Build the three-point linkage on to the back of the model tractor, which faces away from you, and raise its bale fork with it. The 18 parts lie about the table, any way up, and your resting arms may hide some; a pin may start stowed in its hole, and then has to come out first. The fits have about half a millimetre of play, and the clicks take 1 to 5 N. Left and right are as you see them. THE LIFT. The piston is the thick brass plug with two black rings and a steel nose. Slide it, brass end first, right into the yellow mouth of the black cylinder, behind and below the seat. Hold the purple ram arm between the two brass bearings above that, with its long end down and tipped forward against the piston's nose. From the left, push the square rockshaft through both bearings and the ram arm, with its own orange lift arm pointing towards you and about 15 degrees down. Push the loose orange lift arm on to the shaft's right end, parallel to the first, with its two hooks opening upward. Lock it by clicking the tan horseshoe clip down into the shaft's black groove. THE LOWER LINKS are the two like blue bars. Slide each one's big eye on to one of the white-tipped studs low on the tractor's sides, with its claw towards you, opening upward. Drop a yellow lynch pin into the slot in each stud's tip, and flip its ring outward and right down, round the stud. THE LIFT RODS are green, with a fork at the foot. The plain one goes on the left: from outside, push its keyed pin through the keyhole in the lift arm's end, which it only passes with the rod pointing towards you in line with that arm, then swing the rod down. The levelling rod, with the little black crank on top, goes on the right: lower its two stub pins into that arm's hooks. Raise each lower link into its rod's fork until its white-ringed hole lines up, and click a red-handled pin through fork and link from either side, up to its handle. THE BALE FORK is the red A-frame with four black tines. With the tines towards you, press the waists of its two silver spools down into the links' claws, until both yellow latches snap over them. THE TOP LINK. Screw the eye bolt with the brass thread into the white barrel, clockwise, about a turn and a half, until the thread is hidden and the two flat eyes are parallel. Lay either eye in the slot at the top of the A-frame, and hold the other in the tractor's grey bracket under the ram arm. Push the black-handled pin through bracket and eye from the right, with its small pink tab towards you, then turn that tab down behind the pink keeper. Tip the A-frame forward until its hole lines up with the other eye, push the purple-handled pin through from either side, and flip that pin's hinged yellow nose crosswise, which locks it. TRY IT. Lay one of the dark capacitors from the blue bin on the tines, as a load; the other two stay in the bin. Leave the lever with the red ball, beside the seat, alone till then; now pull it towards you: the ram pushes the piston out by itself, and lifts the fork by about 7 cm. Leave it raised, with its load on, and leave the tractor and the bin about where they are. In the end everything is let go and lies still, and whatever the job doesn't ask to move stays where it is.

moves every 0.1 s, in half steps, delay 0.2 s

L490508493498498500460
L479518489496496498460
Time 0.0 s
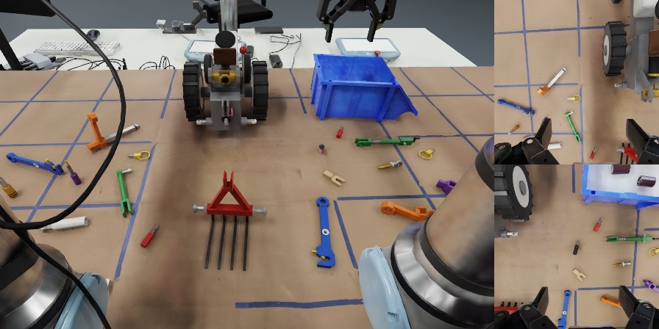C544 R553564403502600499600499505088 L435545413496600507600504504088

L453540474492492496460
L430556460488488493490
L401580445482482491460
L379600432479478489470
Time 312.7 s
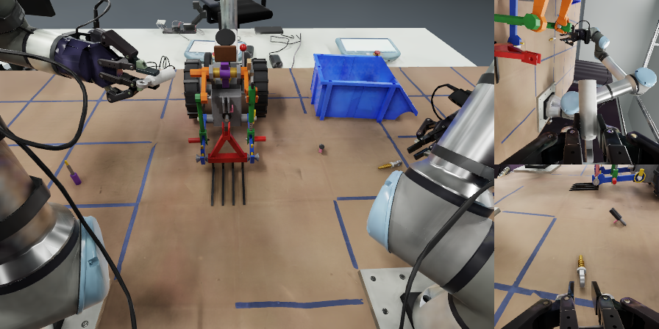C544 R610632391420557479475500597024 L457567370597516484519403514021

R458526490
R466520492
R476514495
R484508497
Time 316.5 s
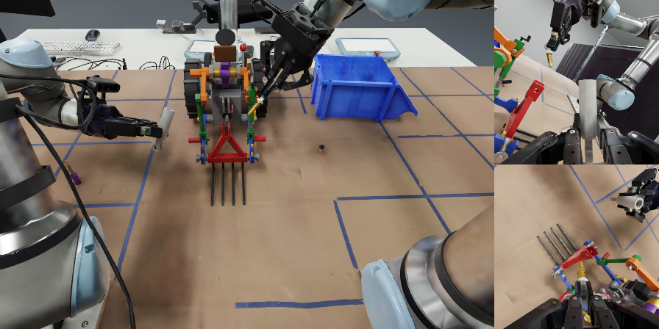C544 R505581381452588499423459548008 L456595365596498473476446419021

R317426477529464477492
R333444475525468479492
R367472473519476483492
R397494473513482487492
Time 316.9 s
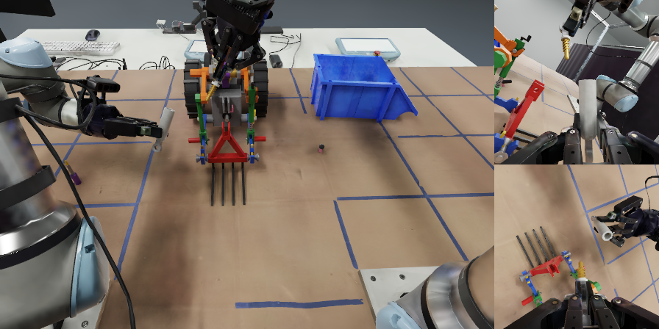C544 R482570379461592503412462529008 L456595365596498473476446419021

R431508476508490492492
R455516482504494496492
R475514487
R486510493
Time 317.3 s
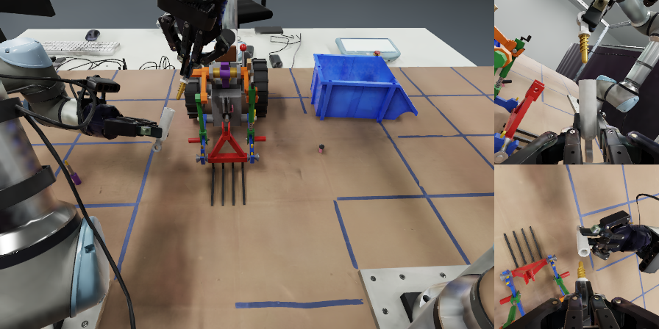C544 R467569376467594506408466519008 L456595365596498473476446419021

R492506496
R496504498
R498504498
hold
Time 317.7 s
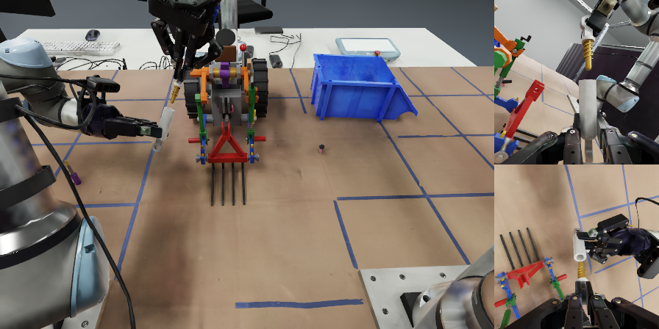C544 R466569375467594506408466518008 L456595365596498473476446419021

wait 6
R500500500
R498502498
R496504498502500500492
R496504498
R496504498
R496504498
R496504498
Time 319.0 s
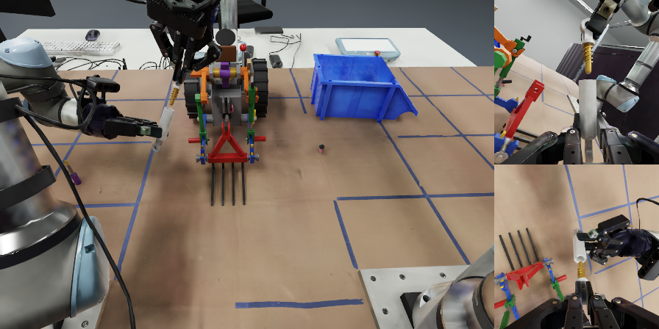C544 R465570375467594507408466518008 L456595365596498473476446419021

R498504498
R498504498
R498504498
R498504498
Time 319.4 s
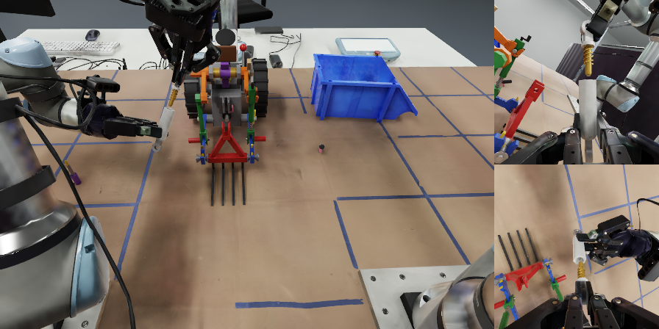C544 R465571374467594507408466518008 L456595365596498473476446419021

R498504498
R498506498
R498504498
R498504498
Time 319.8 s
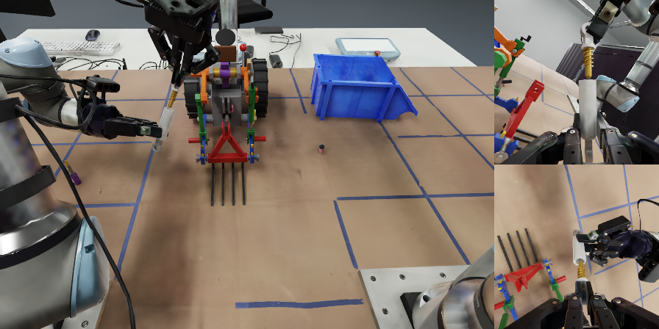C544 R464571374467594507408466518008 L456595365596498473476446419021

R498504498
R500504498
hold
hold
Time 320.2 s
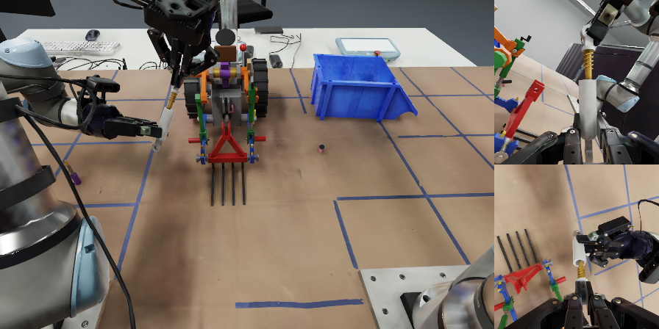C544 R464572374467594507408466518008 L456595365596498473476446419021

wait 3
R498500500
R498504498
R496506496
R494510494
R494512494
R492514494
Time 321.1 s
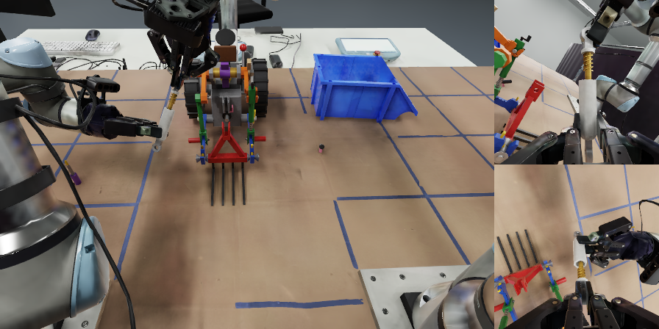C544 R464573373467594507408466518008 L456595365596498473476446419021

R492514494
R492514494
R492514492
R492514492
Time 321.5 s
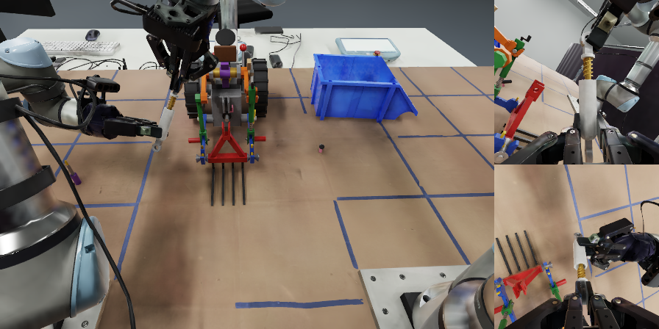C544 R463574373467594507408466518008 L456595365596498473476446419021

R492514492
R492514492
R492512492
R494510494
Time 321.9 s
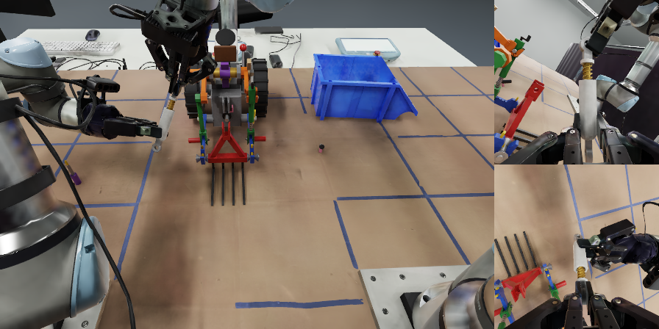C544 R463576372467594508408466518008 L456595365596498473476446419021

R494506496
R496504496
R498502498
R498502498
